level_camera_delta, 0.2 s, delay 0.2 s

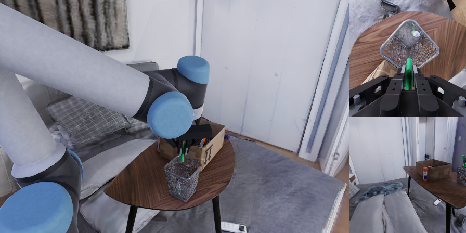R 30 378 577, -5 96 29, -99 0 -17, 10. Camera 544, 0 42 91, 100 -1 0

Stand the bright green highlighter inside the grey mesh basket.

R500533501500500500490
